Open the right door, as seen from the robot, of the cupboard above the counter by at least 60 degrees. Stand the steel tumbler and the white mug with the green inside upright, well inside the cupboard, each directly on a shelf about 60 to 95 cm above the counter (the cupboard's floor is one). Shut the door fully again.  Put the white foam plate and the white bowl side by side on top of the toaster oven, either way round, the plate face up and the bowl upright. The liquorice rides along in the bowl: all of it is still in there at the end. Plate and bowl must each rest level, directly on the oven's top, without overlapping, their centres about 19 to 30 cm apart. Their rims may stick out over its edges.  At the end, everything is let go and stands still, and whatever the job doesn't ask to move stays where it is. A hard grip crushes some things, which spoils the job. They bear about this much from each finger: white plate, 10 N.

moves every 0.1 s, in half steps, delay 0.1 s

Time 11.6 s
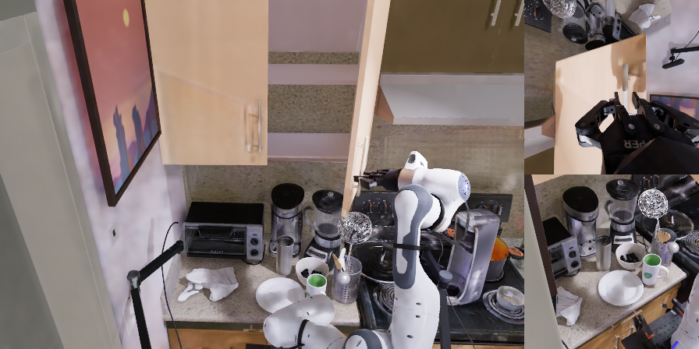C529 R576667543442535574421499439030e572734426

R488490423493518495500
R456502431489520493500
R430514440488524491500
R438520460489520493500
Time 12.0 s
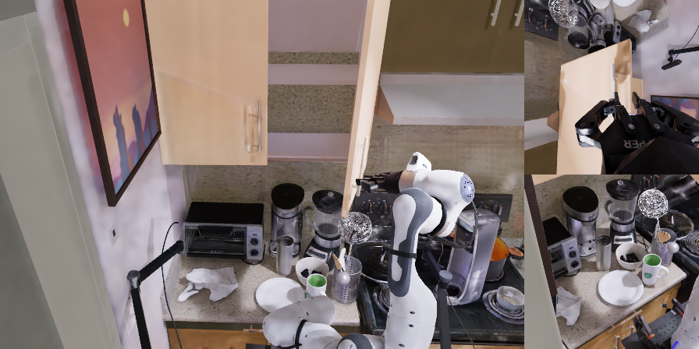C529 R573664532450540577416499446031e566734423

R433534473491522495500
R430546479491524495500
R418552480492526496500
R434544483495522497500
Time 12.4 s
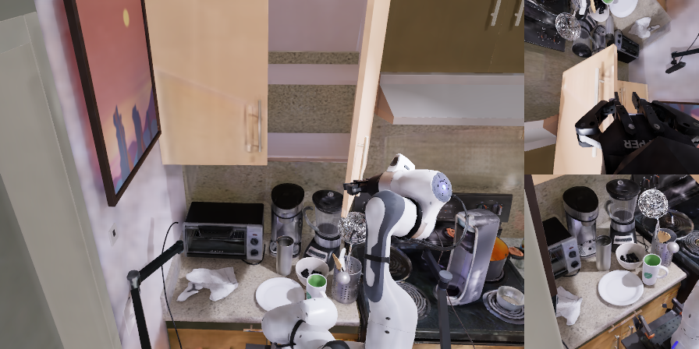C529 R562667528460548578411499455031e555734417

R440552501498526497540
R444560519500528500540e407544456
R439570533502532499540e398550458
R451562528503526500540
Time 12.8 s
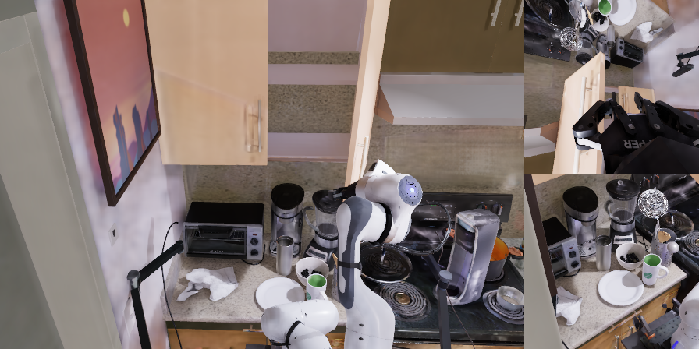C529 R553673528472553580406499467049e544736412

R454564536504526499533
R458566543507524502525
R456572555507526502517
R463562547508520504509e421544481
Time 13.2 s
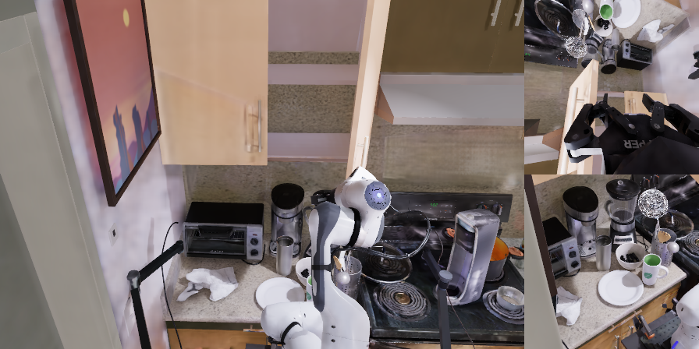C529 R547681534483555582402500480081e533739409

R463564547507522502500e414542484
R463566550508524504500
R456570555508526504500
R465560546508522504500
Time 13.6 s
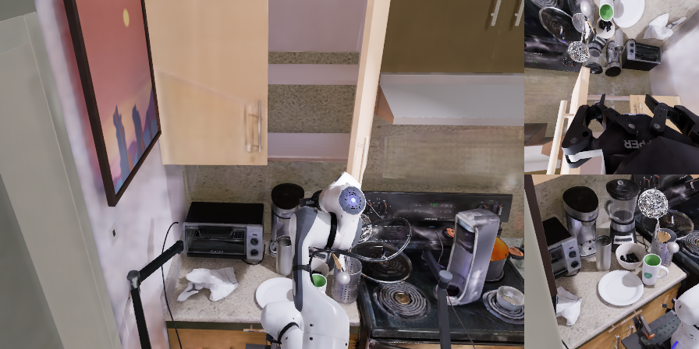C529 R542690541493556583400500491082e524742408

R466562547510522503500
R464564548510522503500
R459570555508524504500
R469560545508520504500e428538503
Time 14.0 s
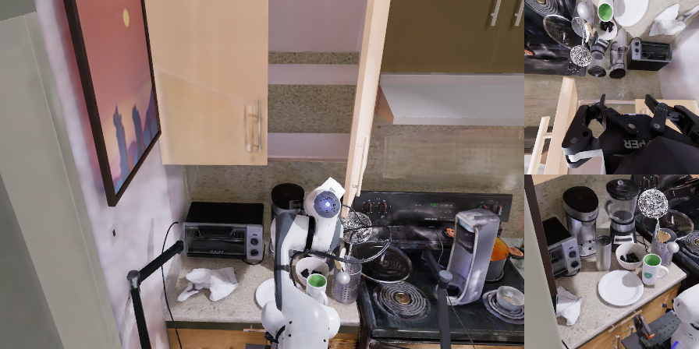C529 R536699548502556582400501502082e516744408

R473562547508522504500
R475564550510524503500
R472570555508526501500
R479558544508522501500
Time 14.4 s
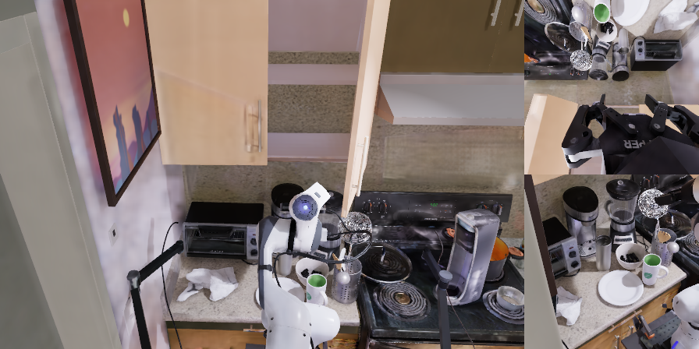C529 R530707555511557581401501512082e509745409

R483560546508522501500
R483560549508522504500e458518508
R478568556508522504500e462510510
R484556548508518504500
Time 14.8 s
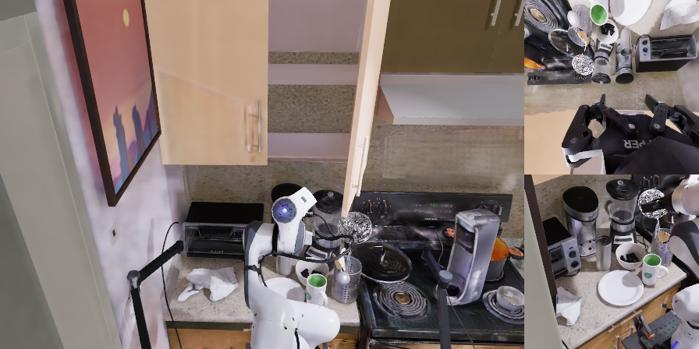C529 R526716562520558579403502523082e503745411

R485558552507516502500
R487560558505518503500
R486566567505520503500
R494556558505518503500e464476523
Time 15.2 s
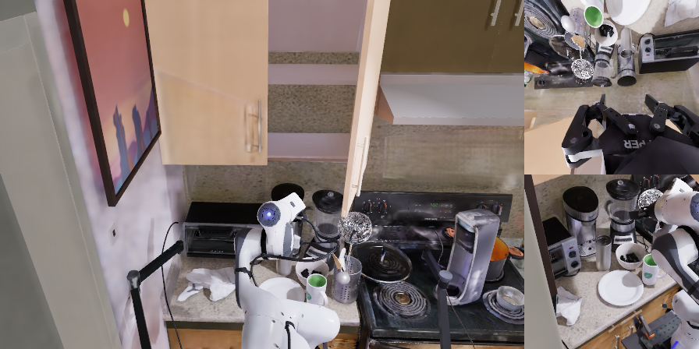C529 R521725569526558578405502530082e500744413

R499556560505516503500e464468528
R497560561504516505500
R492566567504516505500
R496556557504514505500
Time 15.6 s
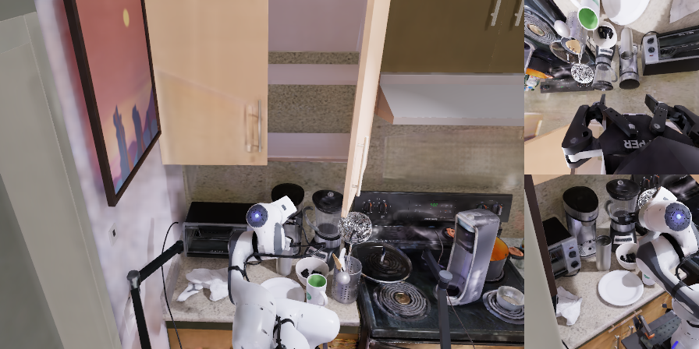C529 R518734577531558575407502537082e495738416

R501558560504514505500
R503560562504512505500
R502568567504512505500
R504556558504510505500
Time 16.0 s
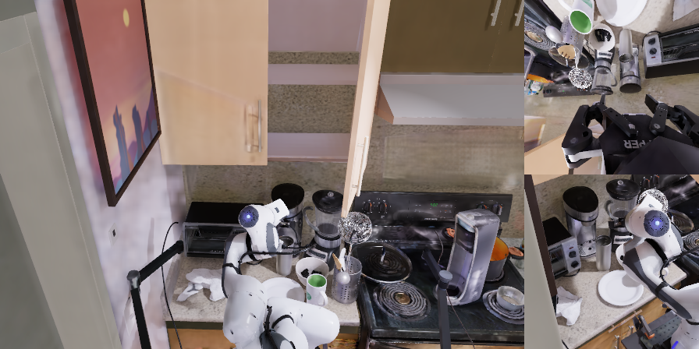C529 R515743584535560572409502542082e490732422

R506560556504512505500
R507562558504512505500
R503568562505512503500
R506554553505512503500
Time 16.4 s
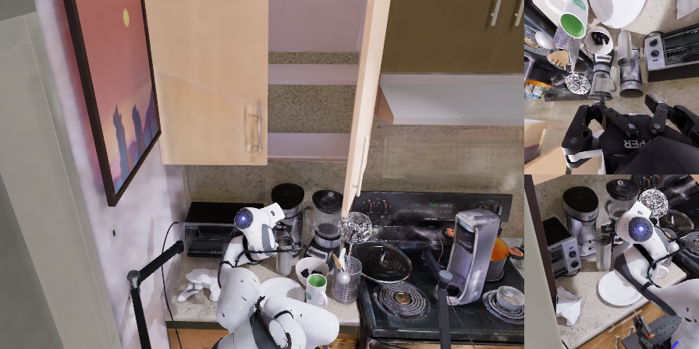C529 R513753591538561570412502547082e486726429

R506556553505512503500
R506558556505512503500
R504566560505512503500
R507554551505510503500
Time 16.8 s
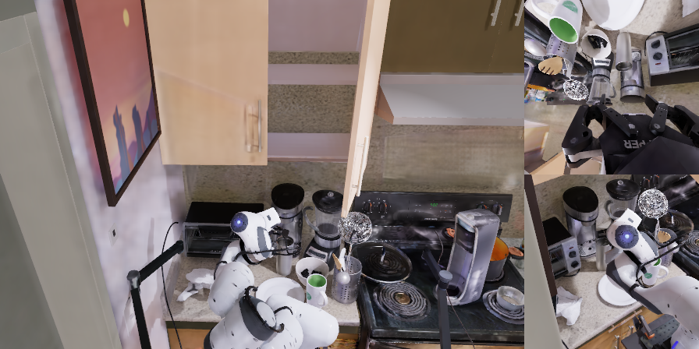C529 R512764598542561567414503551082e480722437

R510556551505510503500
R510560551507510505500
R509568554507512505500
R513556546505510503500
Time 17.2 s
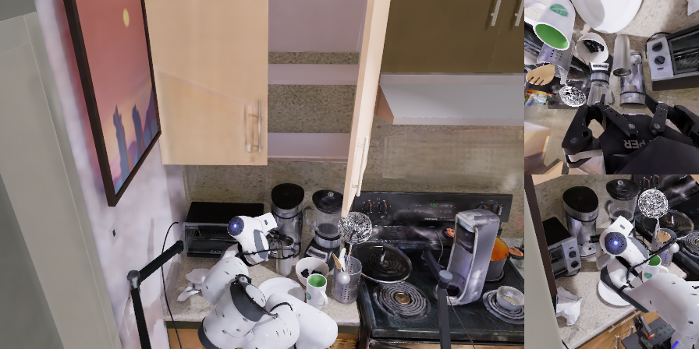C529 R511773603544561566416503554082e475719446

R515550542507510502500
R517540538507508502500
R516536533507508502500
R518530529507508502500
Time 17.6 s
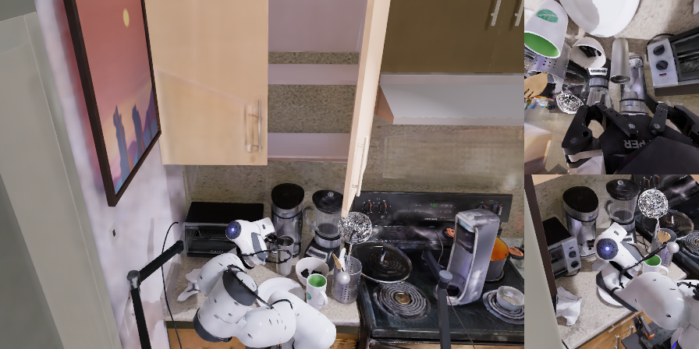C529 R510783608546562564418502557082e470718455

R518524526507506502500
R519516524508506501500
R520512520508506501500
R522510518507506499500
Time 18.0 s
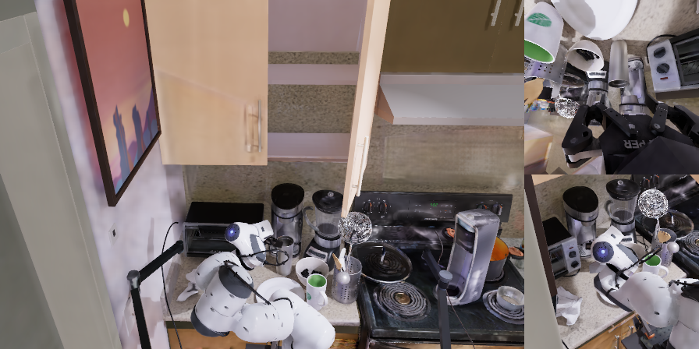C529 R509787611547562563419502558082e467718460

R522510518507506499500
R522510518507504499500
R524506517507504499500
R524500514507504499500
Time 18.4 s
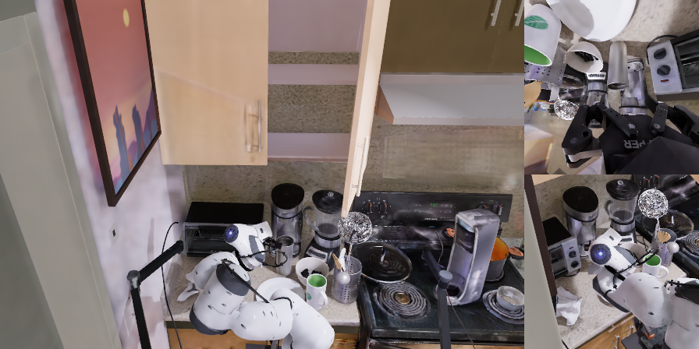C529 R509790612548562563419502559082e466719462

R524496511508504501500
R523494510508504501500
R525494509506502501500
R525494509506502501500
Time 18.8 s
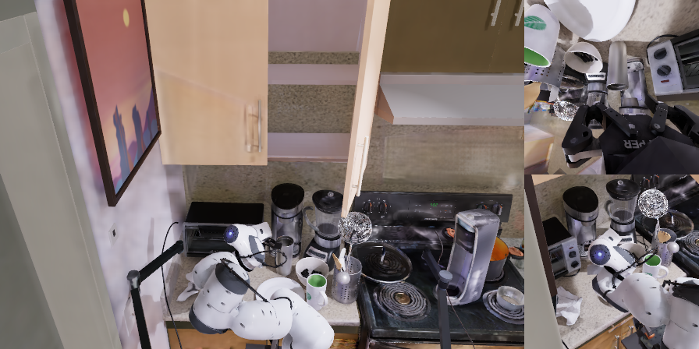C529 R509790612548562563420501560082e465719463

R523494507
R518496501
R512498499
R506500495
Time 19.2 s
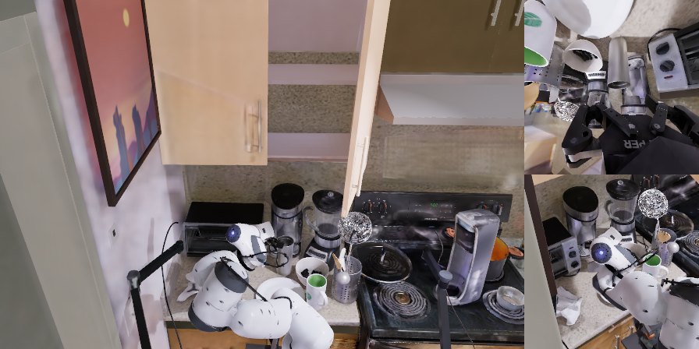C529 R512789614548561563421499561082e465719465

R503500495
R501500494
R499498496
R498498497
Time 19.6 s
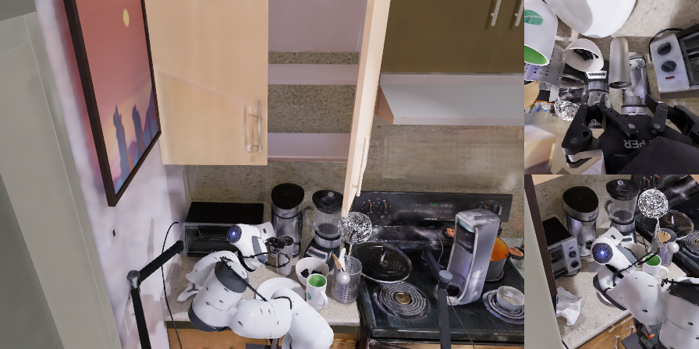C529 R512790614548561563420500560082e465720465

R498498497
R498498497
hold
hold
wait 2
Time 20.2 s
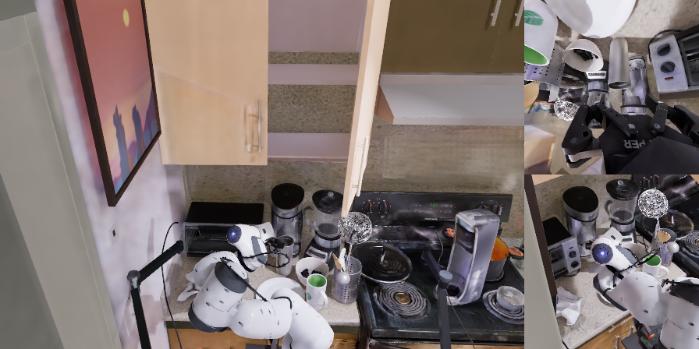C529 R512790613548561564420500560082e465720464

hold
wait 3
R506524508503502498500
R510550515506502495500
R514574524512502493500
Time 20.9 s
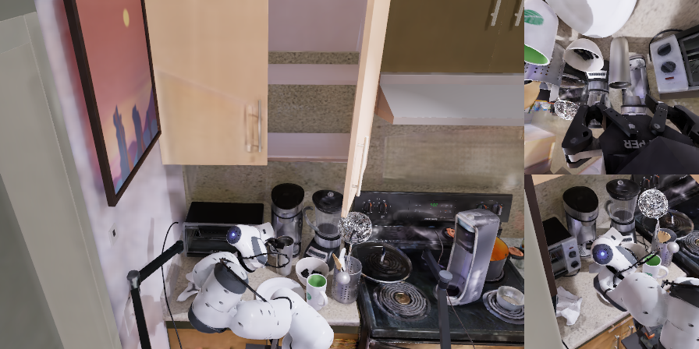C529 R512791613548560564420500560082e463721466

R521586530514502492500
R524586534515504490500
R523584536515504490500
R521582540515504490500
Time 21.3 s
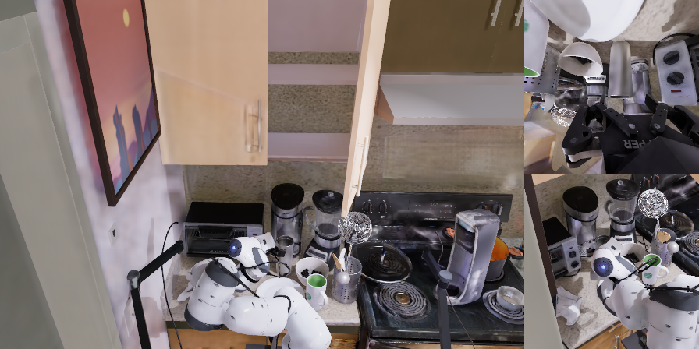C529 R515804616551554567420501560082e457728474

R516582543514502492500
R514572550513502495500
R514564553512500496500
R511550553509500498500
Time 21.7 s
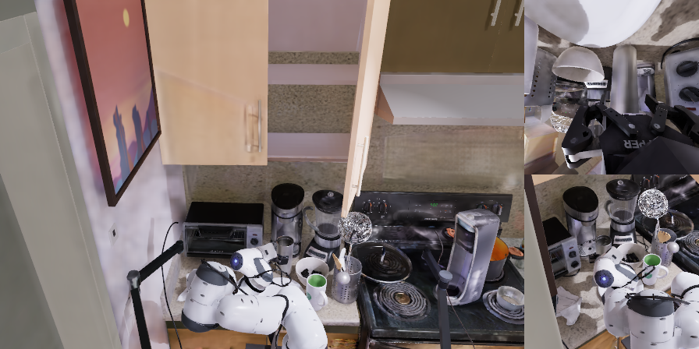C529 R519815619554548569420502560082e451738482

R508542549507500499500
R504534548507500502500
R502532544505500503500
R502532544504500505500
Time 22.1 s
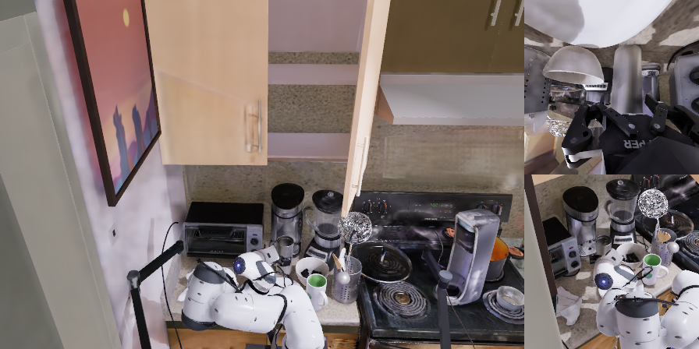C529 R522819623555545570421503561082e449744490

R502532544505500506500
R502530544505498506500
R503528543505498506500
R501524537502500506500
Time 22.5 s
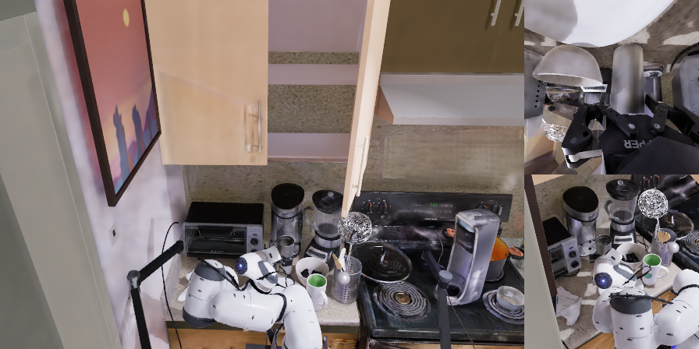C529 R524822627555545570421503561082e449747495

R499524534502500506500
R496522534502498506500
R495524532502498506500
R496522531
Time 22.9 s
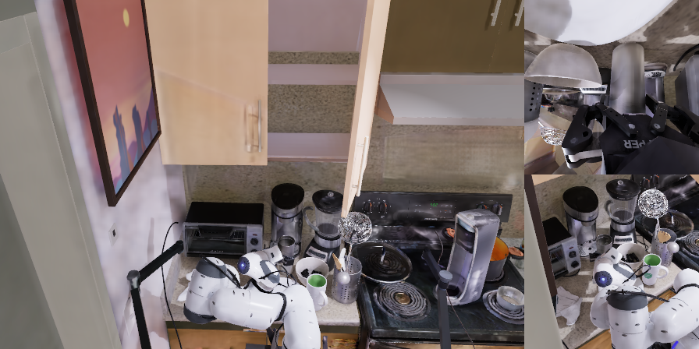C529 R526823629556545570421502561082e449748499

R497520525
R495516519
R492514516
R490514516
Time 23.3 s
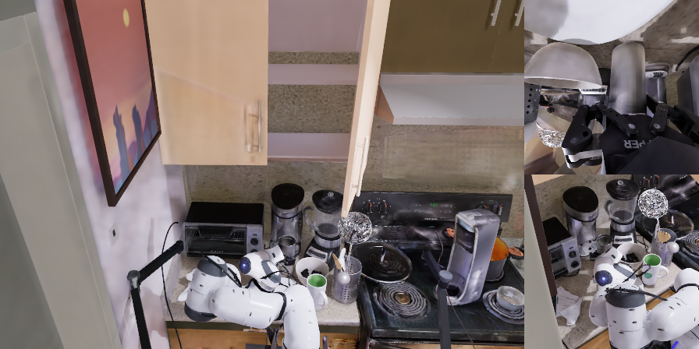C529 R527824630556544570421502561082e449748501

R488514514
R488514514
R490512516
R491510512
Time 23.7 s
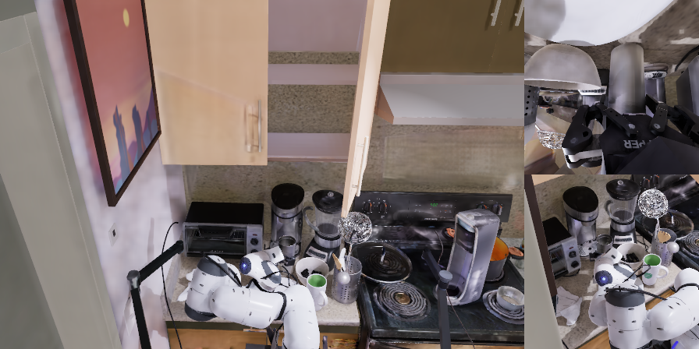C529 R527825631555545571421501561082e450748502

R495506509
R497502502
hold
R496500498
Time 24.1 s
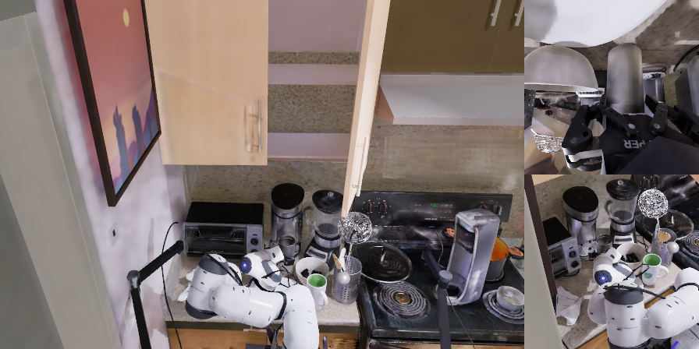C529 R526826632554545571420500561082e450749504

R496500498
hold
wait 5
R498500497500500500460
R498498497500500500460
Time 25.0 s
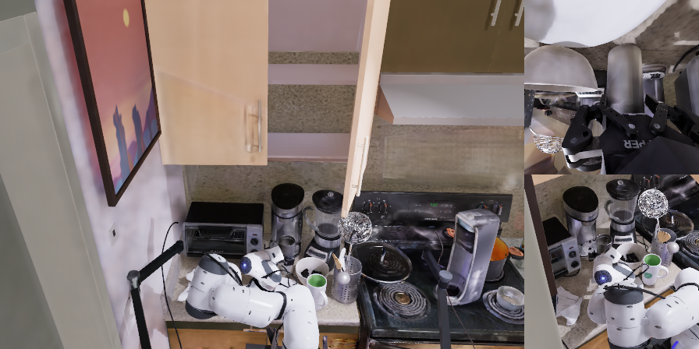C529 R526826633554545571420500560080e450749504

R500498497500500500460
R500500497500500500460
R502500496500500500460
R502500496500500500460
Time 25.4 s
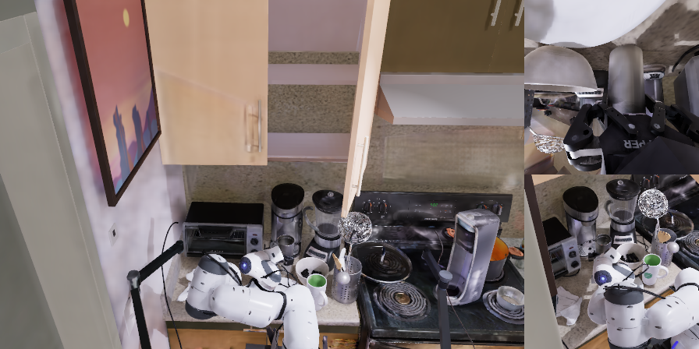C529 R526826633554545571420500560076e450748503

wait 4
R502470496
R502442496
R497396487
R496358478
R499342460
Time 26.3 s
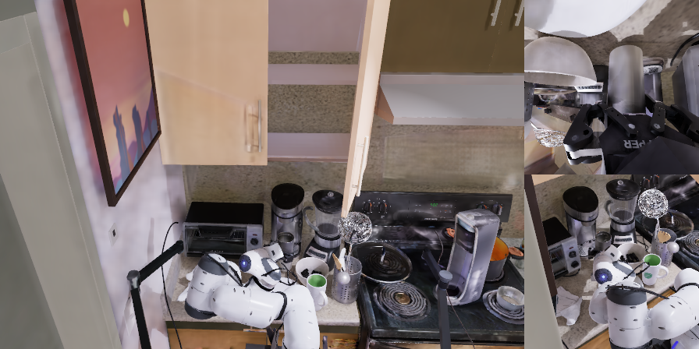C529 R525815632553543573420498560076e451743498

R502342445493498501490
R513352429491494502490
R521362420488492501490
R532370414488488501490
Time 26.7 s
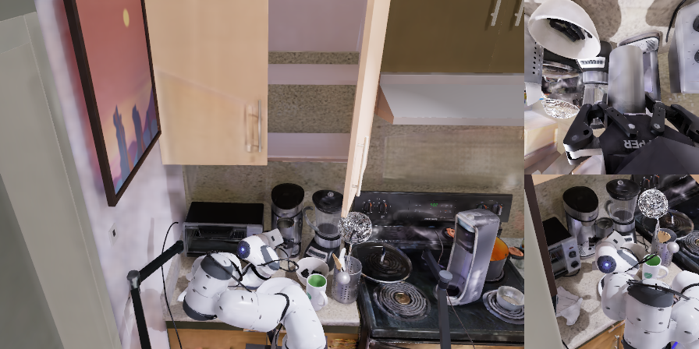C529 R525790625552542575419498558076e457729482

R533374413488486501490
R534374417491484502490
R532372424493484501490
R529362437494484499490
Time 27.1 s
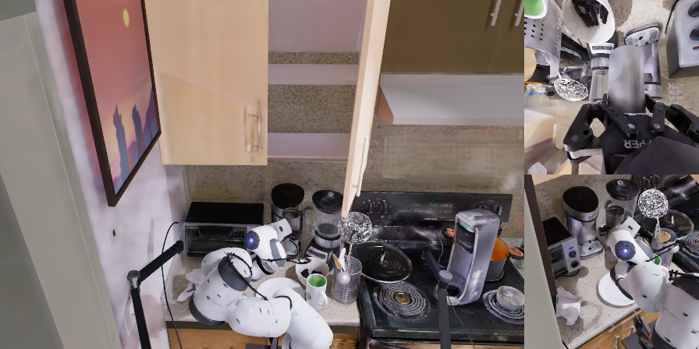C529 R530772614547544576415498553076e467716466

R529350449496486498490
R527336463498486497490
R529322472501488494490
R519358482502492493490
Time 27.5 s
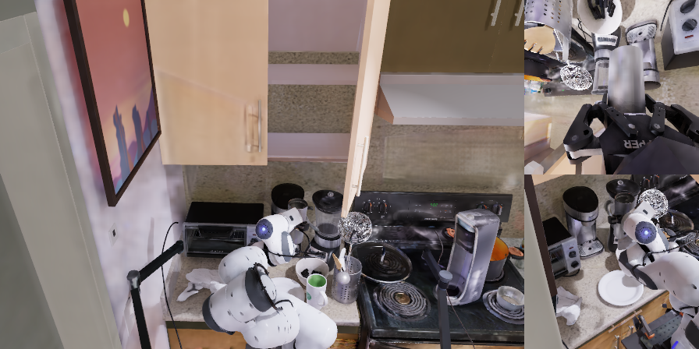C529 R535752606540547579411497546076e482711449

R517350492502492493490
R520340497501492492490
R524318504499492493490
R517350505501494494490
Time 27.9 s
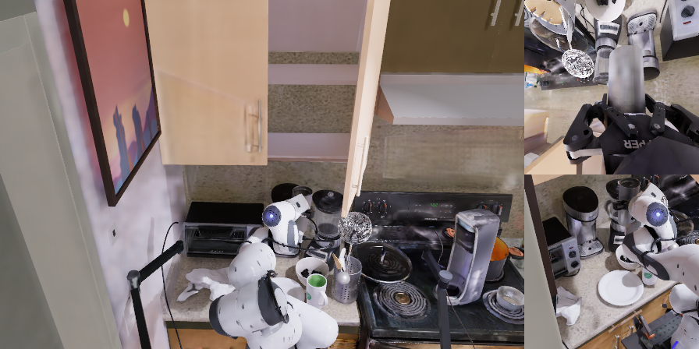C529 R539735605538547580410498543076e487710444

R517344509501494494490
R517340515501492494490
R523320523501492494490
R519354521500492497490
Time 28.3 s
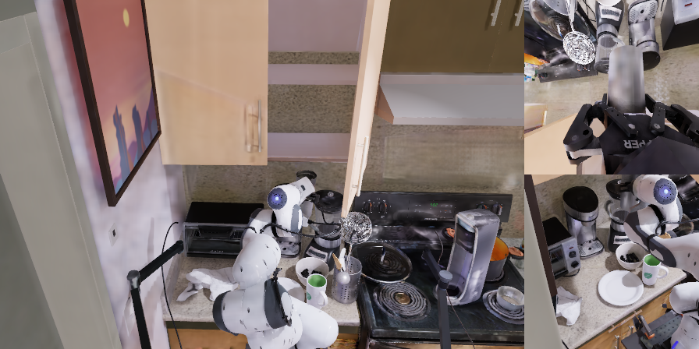C529 R542717606536546581409499541076e490708444

R520348525500492497490
R522342528499492496490
R526320530499492496490
R521350524499494496490
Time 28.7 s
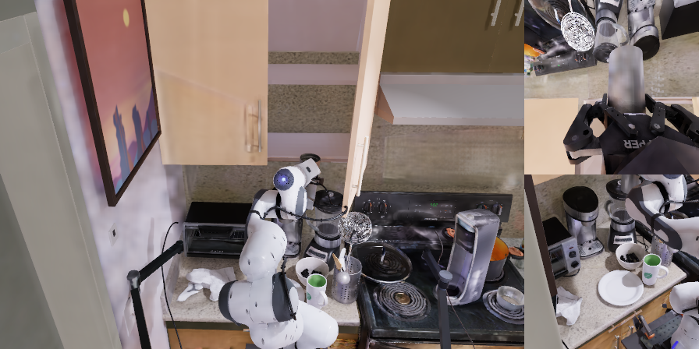C529 R544700609533546582408498539076e495703448

R527344525499494496490
R530336525499494496490
R525362519501496494490
R528346519501496494490
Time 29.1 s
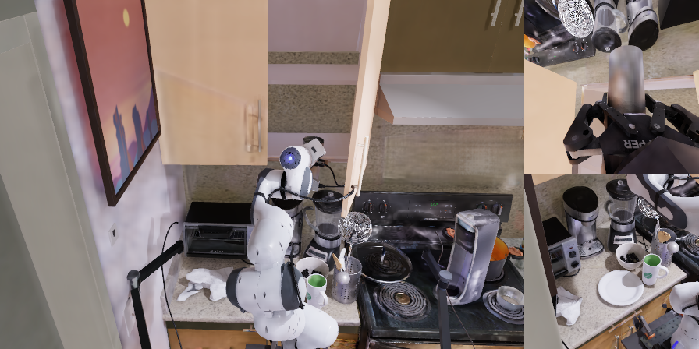C529 R547683613531546583407497536076e499698453

R521382511499496493490
R517408505499498493490
R512434499499498493490
R509448493499500493490
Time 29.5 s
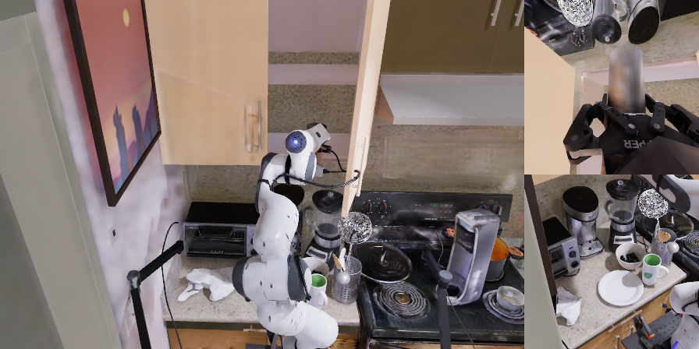C529 R549674616529546584406497535076e503695458

R507454487499500493490
R506454485501500494490
R505458486
R504470489
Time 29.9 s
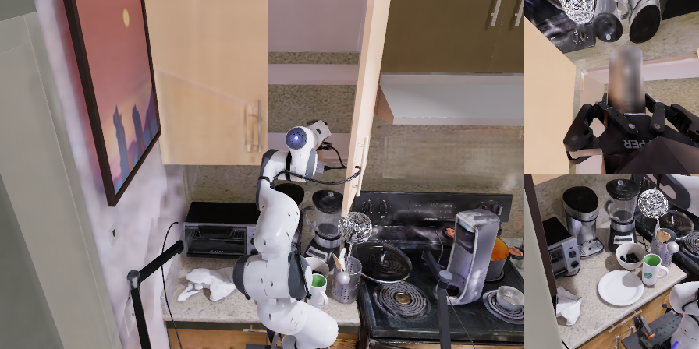C529 R549671615530546584406499534076e503695459

R502486493
hold
R500504500
R498506501
